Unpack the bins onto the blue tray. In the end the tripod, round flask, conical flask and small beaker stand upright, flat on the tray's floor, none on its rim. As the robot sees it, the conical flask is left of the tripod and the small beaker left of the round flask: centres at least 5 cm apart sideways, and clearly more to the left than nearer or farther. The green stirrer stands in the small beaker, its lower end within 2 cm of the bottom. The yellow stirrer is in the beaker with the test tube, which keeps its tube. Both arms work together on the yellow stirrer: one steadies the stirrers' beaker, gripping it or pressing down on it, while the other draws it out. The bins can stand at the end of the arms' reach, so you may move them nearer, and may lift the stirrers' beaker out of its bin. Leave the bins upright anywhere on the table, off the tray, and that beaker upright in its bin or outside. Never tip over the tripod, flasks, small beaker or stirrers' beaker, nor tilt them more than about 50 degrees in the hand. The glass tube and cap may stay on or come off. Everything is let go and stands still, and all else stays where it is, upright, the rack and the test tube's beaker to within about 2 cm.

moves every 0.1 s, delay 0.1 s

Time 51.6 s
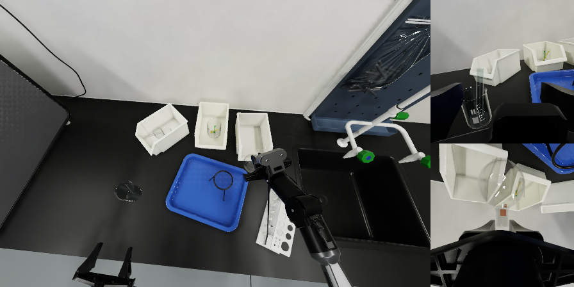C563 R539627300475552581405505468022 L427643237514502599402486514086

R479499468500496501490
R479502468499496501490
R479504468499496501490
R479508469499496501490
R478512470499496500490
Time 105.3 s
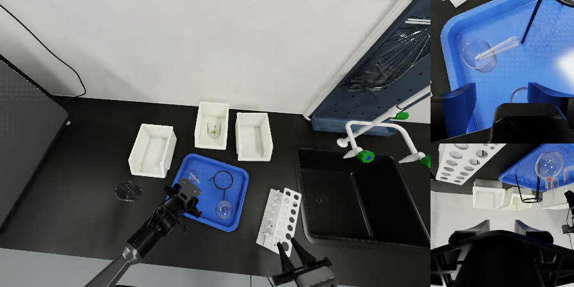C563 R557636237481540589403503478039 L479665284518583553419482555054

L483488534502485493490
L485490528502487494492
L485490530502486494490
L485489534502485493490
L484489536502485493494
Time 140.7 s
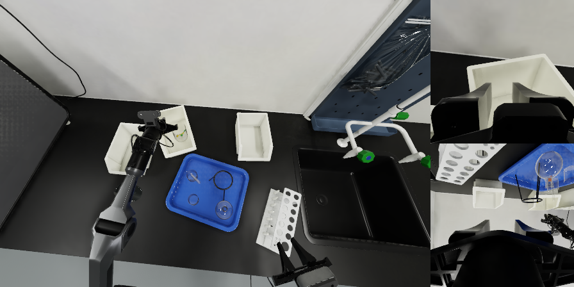C563 R557636237481540589403503478039 L443651363496548587400503494022

L518521502
L511516503
L506511504
L503511505
L502511504
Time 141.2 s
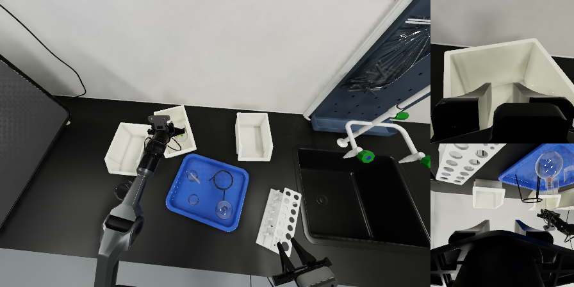C563 R557636237481540589403503478039 L448659364496549587400502494022

L501507502
L501506502
L501506503
L501509503
L501510502
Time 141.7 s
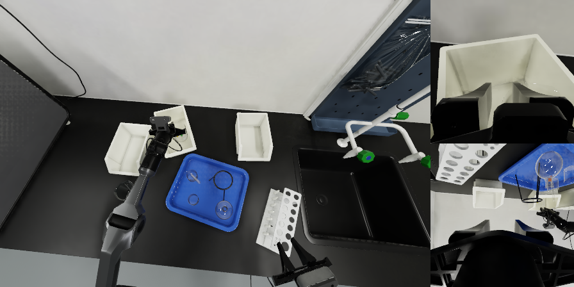C563 R557636237481540589403503478039 L448662365496549587400503494022

L500507501
L500503501
L500503500
L501503500
L501502500500500501495
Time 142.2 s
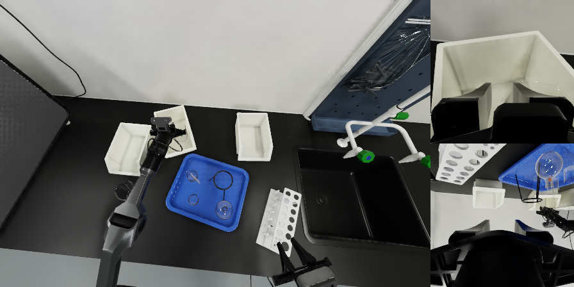C563 R557636237481540589403503478039 L448663366496549587400503494022

L500502500500500501495
L500501500500500501494
L500501500500500500494
L501502499499500500494
L501501499499500500495
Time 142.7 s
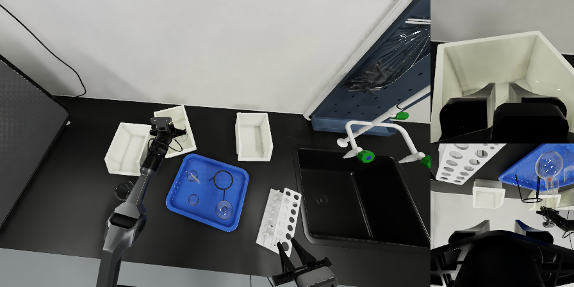C563 R557636237481540589403503478039 L448663366496548587400502494012

L501501499499500500495
L501501499500500500495
L500501499500500500495
L499501500
hold
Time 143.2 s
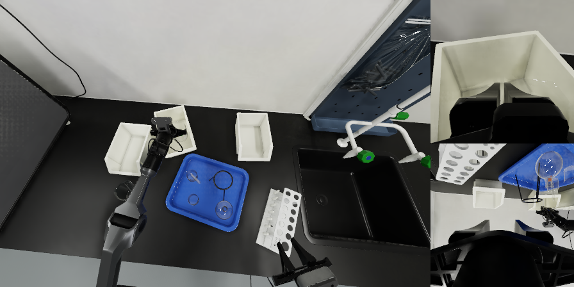C563 R557636237481540589403503478039 L449663366496548588400502494003

L499501500
L499501500499500500507
hold
hold
hold
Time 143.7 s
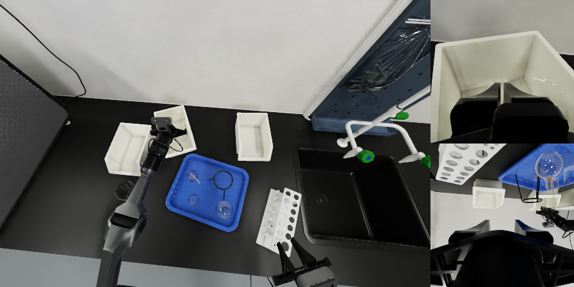C563 R557636237481540589403503478039 L449663366496549587400502495003

hold
L500488495500500500490
L500476491
L500465478499502500498
L501454467499503499498
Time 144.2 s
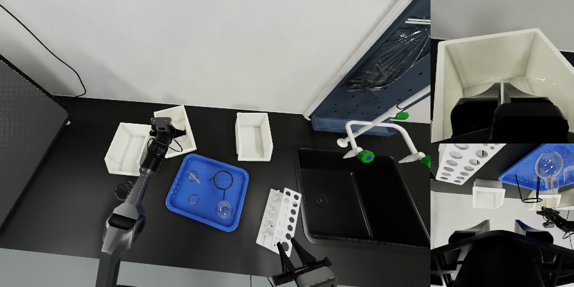C563 R557636237481540589403503478039 L448662362496553585400501494002

L504451463502504498498
L507454464504504497498
L509464468504504497498
L509473467503504497498
L508477465502504497498
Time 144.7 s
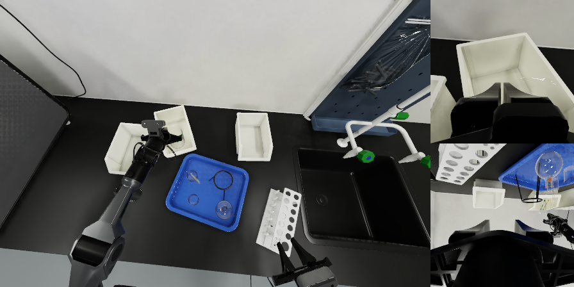C563 R557636237481540589403503478039 L449647346500554584400502499002

L507479467502504498498
L504481466502504498498
L502483463501505498498
L501487465501505498498
L499491465501505498498
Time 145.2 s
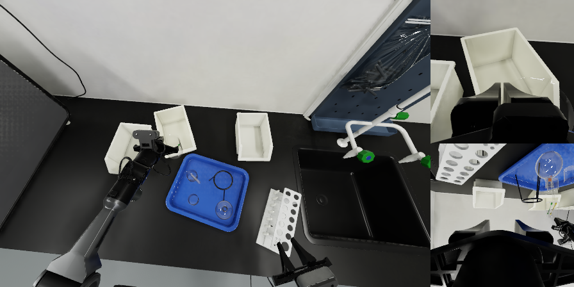C563 R557636237481540589403503478039 L449640330505555583400503504002

L497494464501505498498
L497496467501504498498
L495499466501504498498
L493501466500504498498
L493504468500504499498
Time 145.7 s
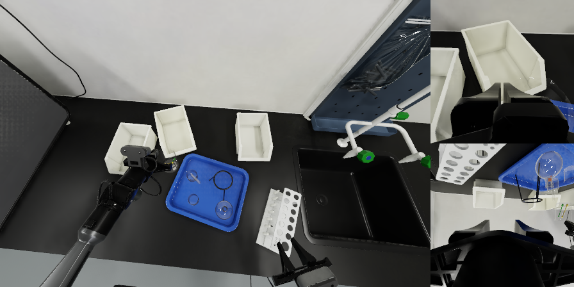C563 R557636237481540589403503478039 L447636312510555583401504510002

L493506468500504499498
L493509467501503498498
L494511469501503498498
L494514469501503499498
L495515469
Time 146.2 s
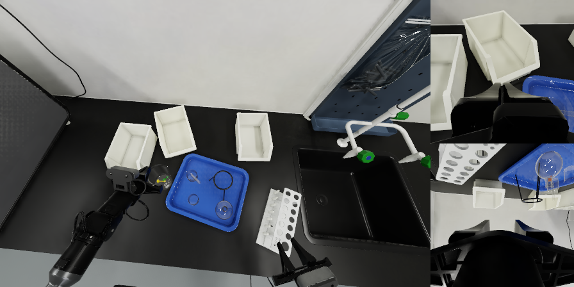C563 R557636237481540589403503478039 L443636295515554583401503516002

L495516471501502499498
L496519471
L496521470501502499498
L497522472
L497523472500501499498
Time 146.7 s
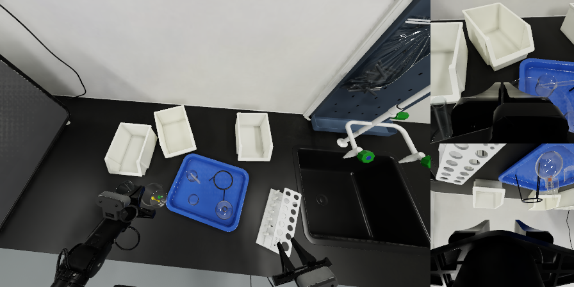C563 R557636237481540589403503478039 L440639278517552584402501520002

L497525471
L497525473500501499498
L498528473
L499530473499502499498
L499530475
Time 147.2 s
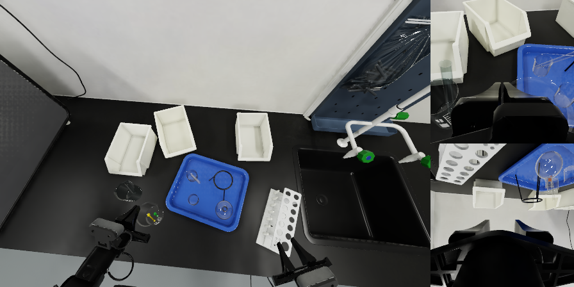C563 R557636237481540589403503478039 L437645263519549585402500521002

L499530479
L500529485498501499498
L501528489
L502525493
L503521497497500498498
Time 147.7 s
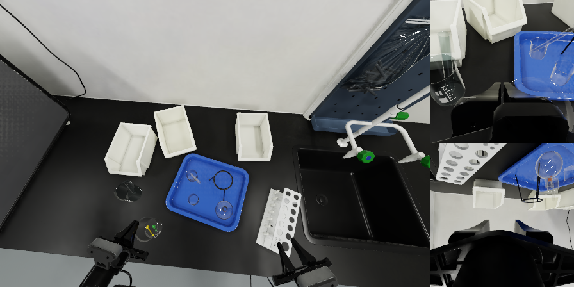C563 R557636237481540589403503478039 L436653253520547586403499523002

L503520500497500498498
L503519503496500499498
L503520504496500499498
L503520504496500499498
L503521504496499498498
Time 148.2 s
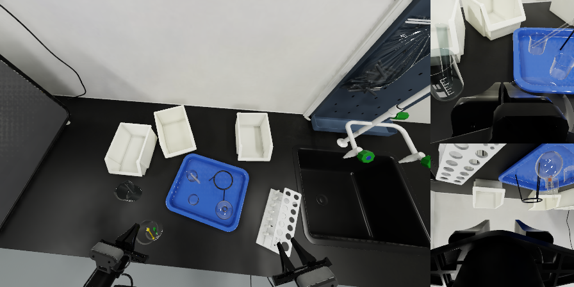C563 R557636237481540589403503478039 L436656252521546586403499524002

L503521504496499498498
L502519504495499499498
L502516505495499499498
L502515505494499499498
L502515505494498499498
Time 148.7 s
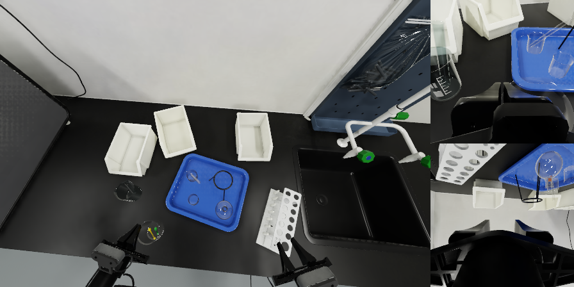C563 R557636237481540589403503478039 L437657251522545587403499525002

L501515505494498499498
L501514505495498499498
L501512504495499499498
L501510502496499500498
L500507501
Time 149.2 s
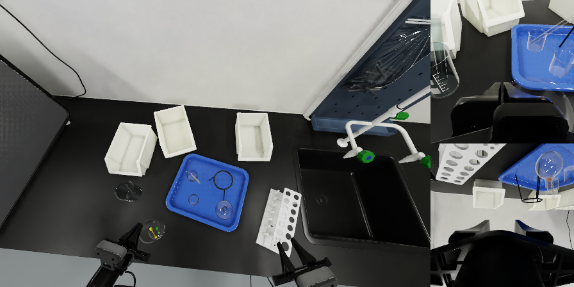C563 R557636237481540589403503478039 L437660253522548585403501524002

L500504501
hold
hold
hold
hold
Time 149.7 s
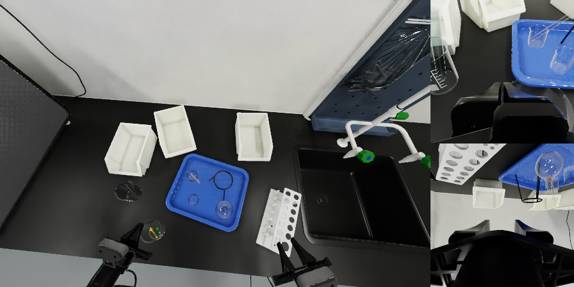C563 R557636237481540589403503478039 L437661253522549584403501524002

L500503500
L500506500
L500508500
L500508500
L500508500
L500509499
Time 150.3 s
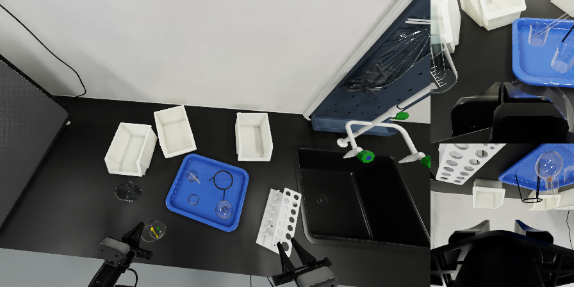C563 R557636237481540589403503478039 L437663253522549585403501524002

L500506499
L500504498
L500504498
L500504497
L501504497499501501514
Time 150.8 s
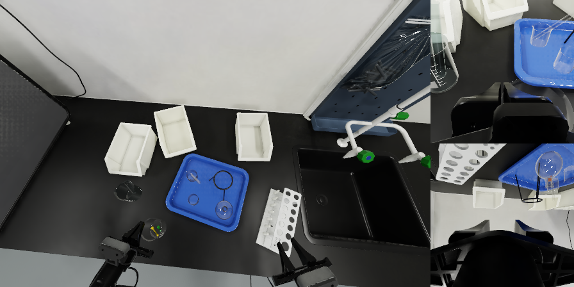C563 R557636237481540589403503478039 L436664254521548585403502523002

L501504497
L501504497
L500503498499500500492
L500502499500500500491
hold
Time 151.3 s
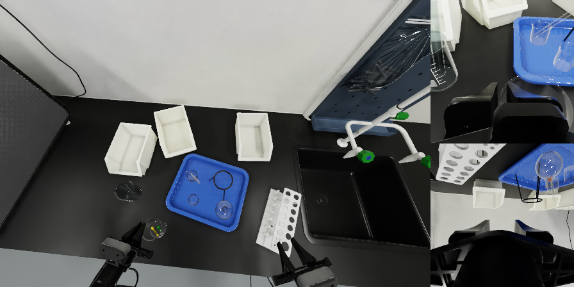C563 R557636237481540589403503478039 L437664253521548585403502523004

hold
hold
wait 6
L500501499499500500505
L500501499499500500505
hold
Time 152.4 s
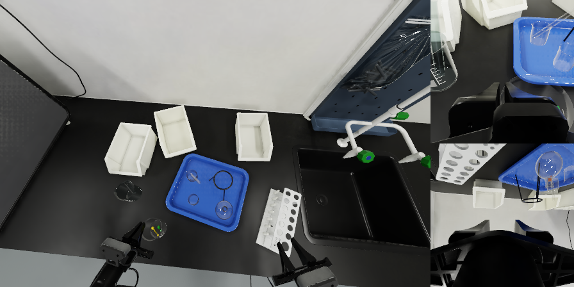C563 R557636237481540589403503478039 L437664253521548585403502523007

hold
hold
hold
L500499500500500500513
L500499501500500500513
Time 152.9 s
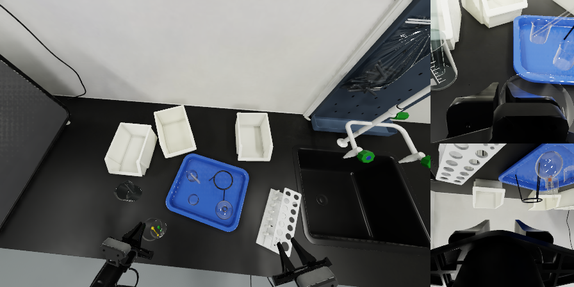C563 R557636237481540589403503478039 L437665253521549585403502524014

L500499501501500500506
hold
hold
hold
hold
hold
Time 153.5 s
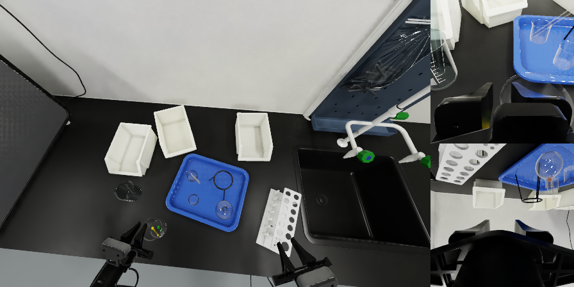C563 R557636237481540589403503478039 L437665253521548585403502523019

hold
hold
hold
hold
R486505503502496501500 L499493497
R471510506503492503500 L499485495
